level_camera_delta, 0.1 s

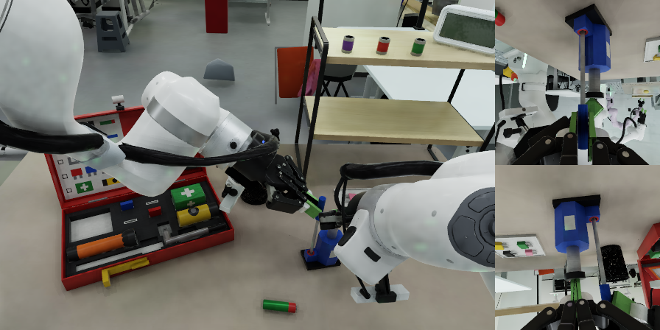R 177 453 442, -14 70 70, -98 0 -19, 0. L 132 431 441, 81 51 -29, 33 1 94, 12. Camera 582, 2 61 79, 100 -3 0

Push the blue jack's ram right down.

R500514499500500500499 L499505500500500501488
